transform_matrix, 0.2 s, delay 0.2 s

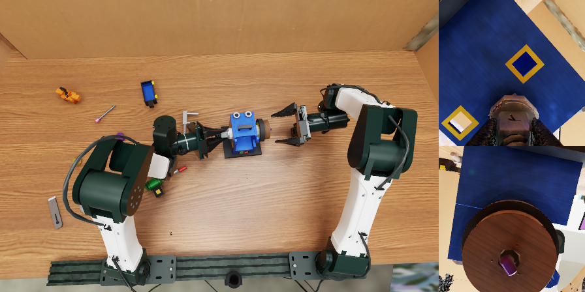R 384 -149 100, -3 97 -25, -98 -8 -20, 72. L 373 18 88, 30 -94 -18, 72 9 69, 18. Camera 62 39 785, 37 -2 -93, -3 -100 1
right matrix: 0.216 -0.976 -0.032 0.384 -0.233 -0.083 0.969 -0.149 -0.948 -0.202 -0.246 0.100; gripper: 0.072
left matrix: 0.627 0.720 0.296 0.373 0.334 0.094 -0.938 0.018 -0.703 0.687 -0.181 0.088; gripper: 0.018

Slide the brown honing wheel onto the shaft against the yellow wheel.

right matrix: 0.239 -0.971 -0.026 0.387 -0.252 -0.087 0.964 -0.170 -0.938 -0.224 -0.265 0.102; gripper: 0.073
left matrix: 0.626 0.717 0.307 0.374 0.344 0.099 -0.934 0.015 -0.700 0.690 -0.185 0.089; gripper: 0.007
